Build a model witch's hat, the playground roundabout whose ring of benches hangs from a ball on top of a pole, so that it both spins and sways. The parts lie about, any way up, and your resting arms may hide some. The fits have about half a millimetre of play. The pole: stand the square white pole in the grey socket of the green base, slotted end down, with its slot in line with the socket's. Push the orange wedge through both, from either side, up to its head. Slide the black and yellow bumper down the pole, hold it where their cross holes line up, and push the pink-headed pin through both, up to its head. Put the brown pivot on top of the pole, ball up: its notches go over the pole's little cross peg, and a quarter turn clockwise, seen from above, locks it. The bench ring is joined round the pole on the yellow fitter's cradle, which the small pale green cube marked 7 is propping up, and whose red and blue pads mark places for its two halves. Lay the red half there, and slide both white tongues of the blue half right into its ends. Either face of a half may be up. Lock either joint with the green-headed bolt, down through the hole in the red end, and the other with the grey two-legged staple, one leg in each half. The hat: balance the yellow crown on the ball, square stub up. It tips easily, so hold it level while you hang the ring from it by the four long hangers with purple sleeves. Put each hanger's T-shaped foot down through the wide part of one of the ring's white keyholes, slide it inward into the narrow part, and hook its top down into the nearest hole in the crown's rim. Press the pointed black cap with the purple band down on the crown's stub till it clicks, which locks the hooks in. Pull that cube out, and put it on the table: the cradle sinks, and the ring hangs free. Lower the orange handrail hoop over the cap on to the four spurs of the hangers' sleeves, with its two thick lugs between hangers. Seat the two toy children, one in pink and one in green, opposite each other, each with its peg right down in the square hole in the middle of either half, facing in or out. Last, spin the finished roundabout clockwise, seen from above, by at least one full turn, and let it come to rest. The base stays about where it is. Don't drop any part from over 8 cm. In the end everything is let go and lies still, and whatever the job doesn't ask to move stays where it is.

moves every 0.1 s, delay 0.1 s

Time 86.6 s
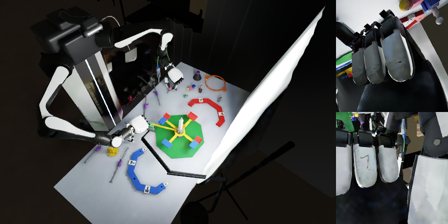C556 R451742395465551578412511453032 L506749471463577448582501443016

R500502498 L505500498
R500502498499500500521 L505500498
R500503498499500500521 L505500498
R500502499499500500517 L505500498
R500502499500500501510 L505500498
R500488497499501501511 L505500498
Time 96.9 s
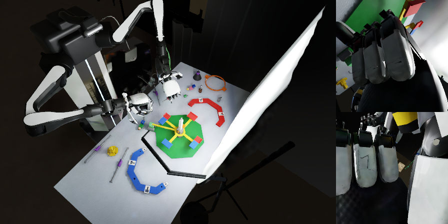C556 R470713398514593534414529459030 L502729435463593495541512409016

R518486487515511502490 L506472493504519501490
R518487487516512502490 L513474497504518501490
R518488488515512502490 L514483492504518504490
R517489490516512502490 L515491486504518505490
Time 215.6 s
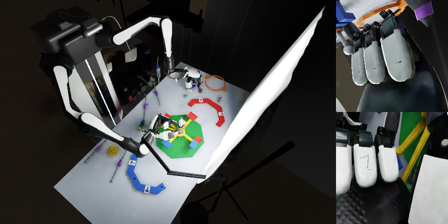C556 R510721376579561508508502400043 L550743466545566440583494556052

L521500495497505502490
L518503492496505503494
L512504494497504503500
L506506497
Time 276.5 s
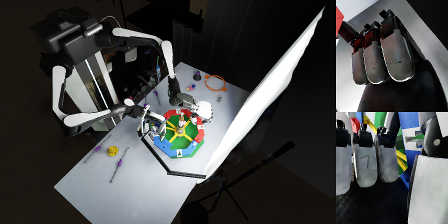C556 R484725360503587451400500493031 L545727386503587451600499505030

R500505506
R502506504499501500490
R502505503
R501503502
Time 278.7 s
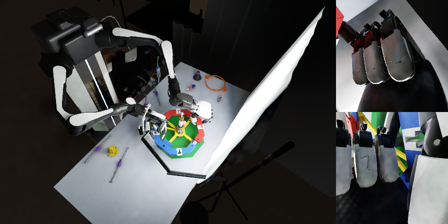C556 R484728363502587451400499495031 L545727386503587451600499505030

R503500503
R504500504
R503500504
R503500504
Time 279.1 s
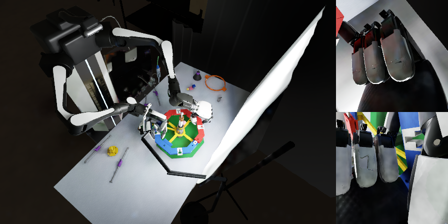C556 R485728364502588452400499495031 L545727386503587451600499505030

R504500505
R505499506
R504499505
R505500506
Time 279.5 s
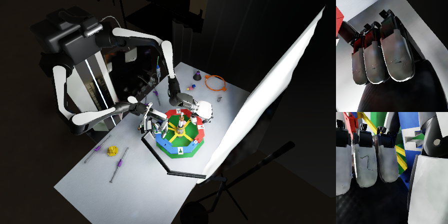C556 R486728366501587452400499495031 L545727386503587451600499505030

R506500507
R500500500500500500490
hold
hold
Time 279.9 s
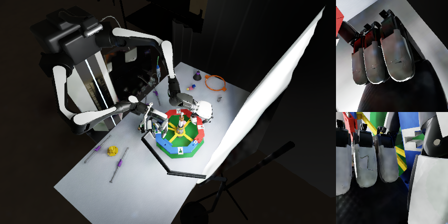C556 R486728366500587450400498496031 L546727386503587451600499505030

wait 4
R502501503
R503501505502500500490
R503501505
R502500506500500500490
R501500506498500500490
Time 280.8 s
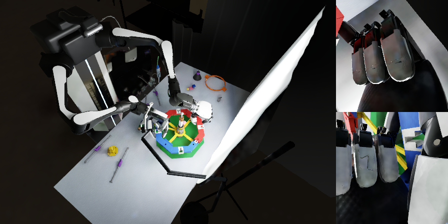C556 R487728366500587451400498496031 L545727386503587450600499505030

R503499506
R504498505499498501490
R504498503
R504498499501498501490
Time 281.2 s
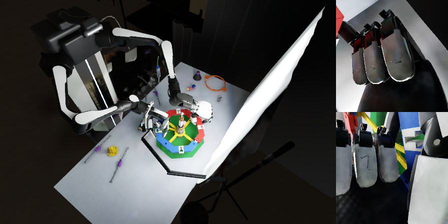C556 R488728367500587450400498496031 L545727386503587451600499505030

R502501499501499499490
R501503502500500497490
R500504503
R501501503
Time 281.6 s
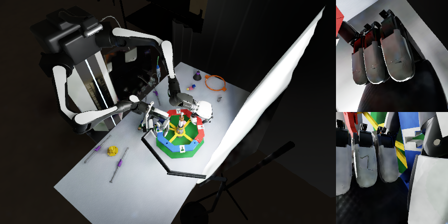C556 R489728368502587451400499494031 L545727386503587450600499505030

R502498505500501501490
R502498504
R501499503
hold
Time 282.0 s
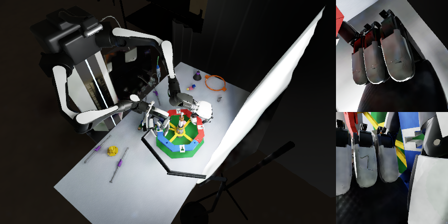C556 R489728368501587451400499495031 L545727386503587450600499505030

hold
R501500501 L499499499
R502500502 L499498497
R503500503 L498498496
R503500504 L497498495
R503500504 L496498495
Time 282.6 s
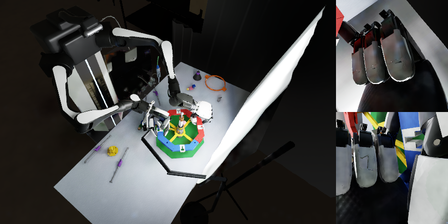C556 R489728369501587450400498496031 L545727386504587451600499505030

R500500500 L500500500
L500500500
hold
hold
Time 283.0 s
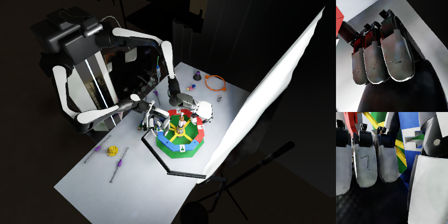C556 R489728369501587450400498496031 L545727386504587451600499505030

hold
R501500501500500500522 L500499499500500500522
R500500501499500500522 L500498499500500500522
R500500501499500500518 L500499499500500500518
R500500500500501501510 L501499499501500499510
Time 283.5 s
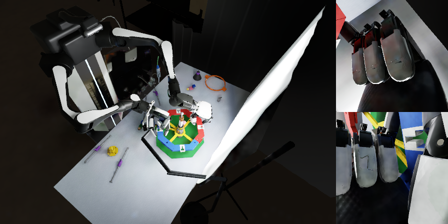C556 R489728369501587450400498495038 L545728386503587451600500506037

R499485499500501501507 L503484502501500499507
R498469498499501500506 L505469505501501499506
R500473498500500498505 L515469513504505495509
R501485497500500498505 L526479524508508492508
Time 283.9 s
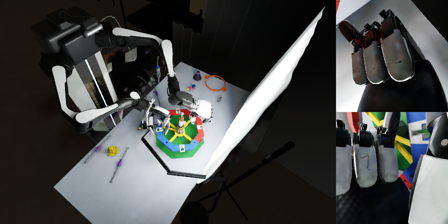C556 R489723370500587451400497495042 L544721385502588453600498501041

R500496497 L522491522507505494507
R498501498 L521498525507506495508
L522502530510509493507
L518503525509507495506
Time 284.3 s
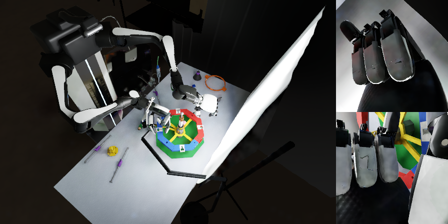C556 R490720369501587451400499496043 L553717393506592462599490491046

L516507528509506495506
L517510532510507494506
L515512532510507495506
L515512533510507494506
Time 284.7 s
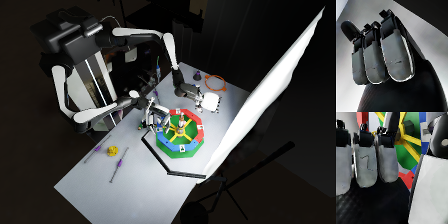C556 R489720369501587451400499496043 L558721403509596473596484479048

L515513534511508493506
L512513531510506495505
L513510532511507494506
L515509535513509492505
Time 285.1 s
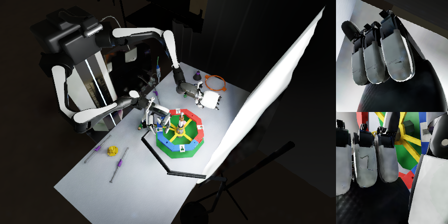C556 R489720369501587451400499496043 L563726414515598484592480466050

L511507527510506495505
L511505528511507495506
L514503529513510493505
L515505534515512493506
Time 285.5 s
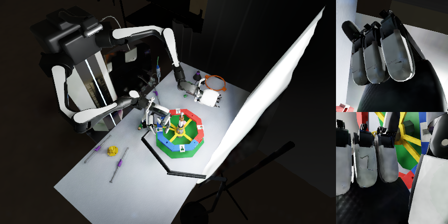C556 R489720369501587451400499496043 L568729423523597496585478453051

L516504536516512493506
L517502534515511493507
L517502529512509494507
L516502524510508495506
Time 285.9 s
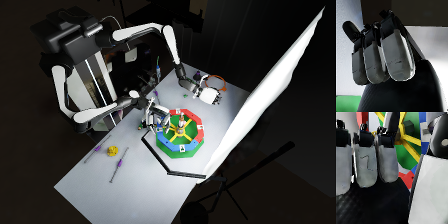C556 R489720369501587451400499496043 L573732434532594509574481436053

L511500516507504497505
L510500513506503498505
L509502510505504498505
L509503511505504497505
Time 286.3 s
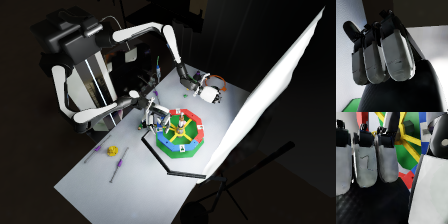C556 R489720369501587451400499496043 L576733440536592515569485429055

L508502510505503497505
L507502509504503498500
L506502508504503498500
L506502508504502498500
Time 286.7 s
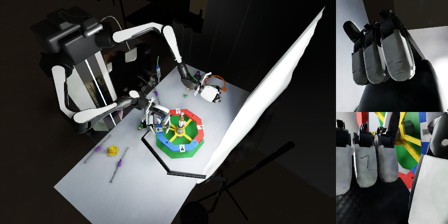C556 R489720369501587451400499496043 L579734443539590518565487425055

L506502507504502498500
L504501504503502499500
L502500502
hold
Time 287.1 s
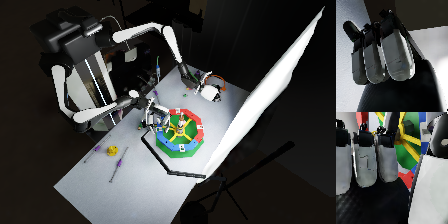C556 R489720369501587451400499496043 L581735445541589520563488423056

L502499501
L502499501
L502499501
hold
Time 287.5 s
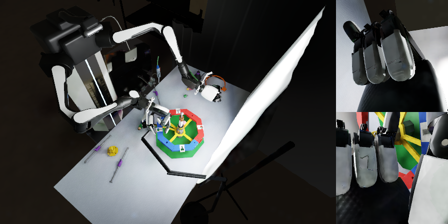C556 R489720369501587451400499496043 L581735445541589520563489423056

hold
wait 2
L502506496502502500489
L504513491505505500489
L505521488507507501483
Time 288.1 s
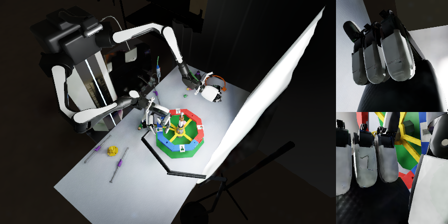C556 R489720369501587451400499496043 L582735445542588521561490422054

L505524487507507502485
L503518491505504501491
L505514495504503500491
L507512497504503501493
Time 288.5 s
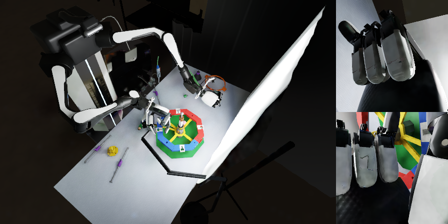C556 R489720369501587451400499496043 L584742441543587525555497416038

L507510499504502500495
L507508501
L506506502
L506505504
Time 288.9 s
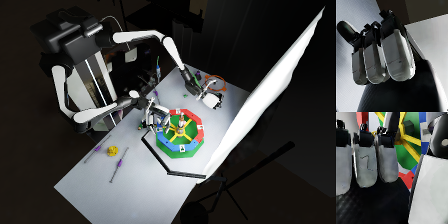C556 R489720369501587451400499496043 L586746441543586527553500415033

L506503504
L506503504
L505503503
L503501502
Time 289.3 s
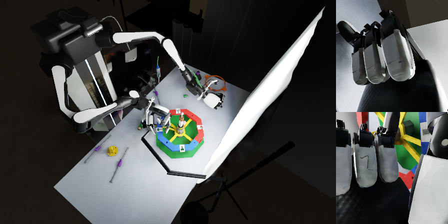C556 R489720369501587451400499496043 L589747442543586527553500415033

hold
L500500500500500500469
L500500500500500500469
L500500500500500500482
